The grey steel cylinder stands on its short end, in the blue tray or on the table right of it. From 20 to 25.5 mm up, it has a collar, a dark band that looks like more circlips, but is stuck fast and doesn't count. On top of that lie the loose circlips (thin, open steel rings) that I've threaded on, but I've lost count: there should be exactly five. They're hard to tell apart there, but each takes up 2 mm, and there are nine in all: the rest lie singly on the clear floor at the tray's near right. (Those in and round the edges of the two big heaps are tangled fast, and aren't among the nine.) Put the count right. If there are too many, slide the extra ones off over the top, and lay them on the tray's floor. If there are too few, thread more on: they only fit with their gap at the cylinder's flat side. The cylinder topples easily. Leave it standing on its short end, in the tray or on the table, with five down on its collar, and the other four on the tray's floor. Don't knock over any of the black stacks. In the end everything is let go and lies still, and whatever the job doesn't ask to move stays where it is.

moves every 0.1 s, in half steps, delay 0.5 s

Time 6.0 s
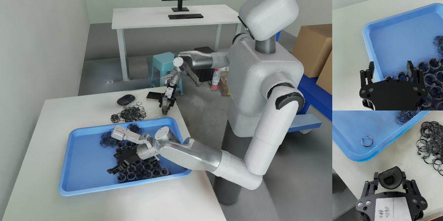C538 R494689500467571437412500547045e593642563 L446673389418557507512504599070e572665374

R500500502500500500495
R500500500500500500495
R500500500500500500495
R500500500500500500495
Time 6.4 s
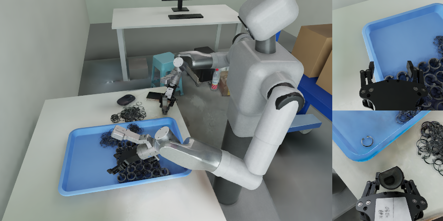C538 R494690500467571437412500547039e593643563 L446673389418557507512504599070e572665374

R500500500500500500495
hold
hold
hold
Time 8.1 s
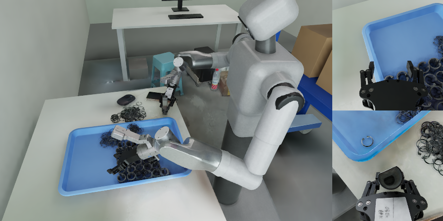C538 R494689500467571437412500547040e593643563 L446673389418557507512504599070e572665374

R500500500500500500495
R500500500500500500495
R500500500500500500495
R500500500500500500495
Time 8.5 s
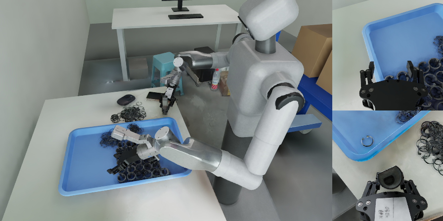C538 R494690500467571437412500547037e593643563 L446673389418557507512504599070e572665374

hold
hold
hold
hold
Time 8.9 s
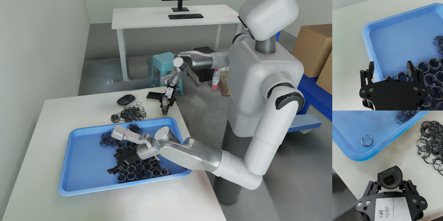C538 R494690500467571437412500547031e593643563 L446673389418557507512504599070e572665374

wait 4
R500498500500500500513
R500496500500500500513
R500498500500500500510
R500502500
R500502500500500500495
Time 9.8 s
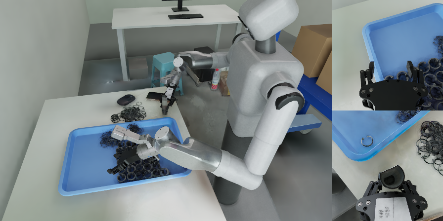C538 R494690500467571437412500547029e593643563 L446673389418557507512504599070e572665374

R500502500500500500495
R500502500500500500495
R500502500500500500495
R500500500500500500495
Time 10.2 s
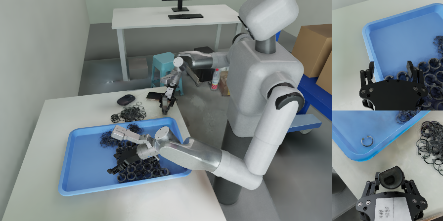C538 R494689500467571437412500547041e593642563 L446673389418557507512504599070e572665374

R500500500500500500495
R500500500500500500495
R500500500500500500495
R500500500500500500495
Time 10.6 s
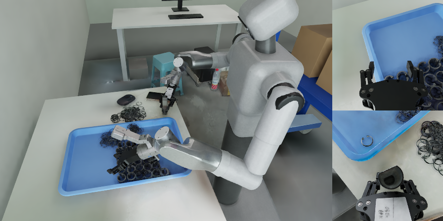C538 R494690500467571437412500547036e593642563 L446673389418557507512504599070e572665374

R500500500500500500508
hold
hold
hold
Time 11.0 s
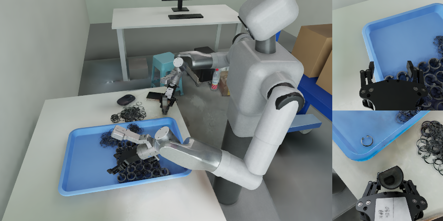C538 R494690500467571437412500547034e593643563 L446673389418557507512504599070e572665374

R500496500500500500514
R500492500500500500508
R500496500500500500505
R500502500
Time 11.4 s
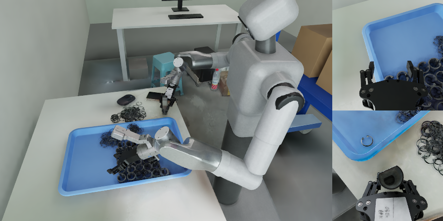C538 R494690500467571437412500547034e593643563 L446673389418557507512504599070e572665374

R500504500500500500495
R500502500500500500495
R500500500500500500495
R500500500500500500495
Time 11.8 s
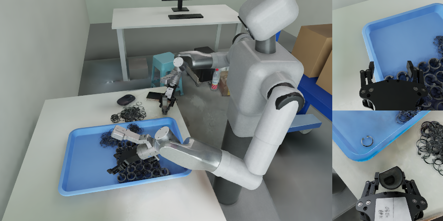C538 R494689500467571437412500547043e593643563 L446673389418557507512504599070e572665374

R500500500500500500495
R500500500500500500495
R500500500500500500495
R500500500500500500495
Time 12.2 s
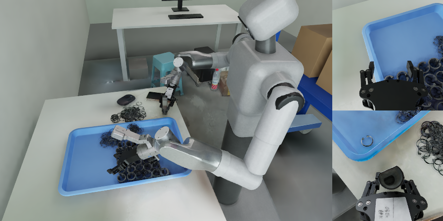C538 R494690500467571437412500547039e593643563 L446673389418557507512504599070e572665374

R500500500500500500495
hold
hold
hold
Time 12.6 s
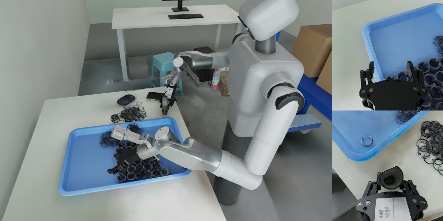C538 R494690500467571437412500547033e593643563 L446673389418557507512504599070e572665374

hold
hold
hold
hold
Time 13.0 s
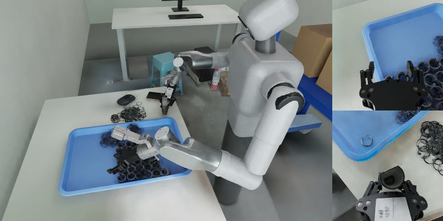C538 R494690500467571437412500547029e593643563 L446673389418557507512504599070e572665374

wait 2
R500498500500500500513
R500494500500500500513
R500498500500500500510
R500502500
R500502500500500500495
R500502500500500500495
R500502500500500500495
R500502500500500500495
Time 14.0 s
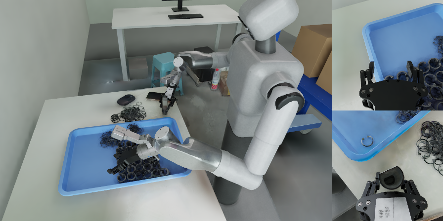C538 R494689500467571437412500547040e593642563 L446673389418557507512504599070e572665374

R500502500500500500495
R500500500500500500495
R500500500500500500495
R500500500500500500495
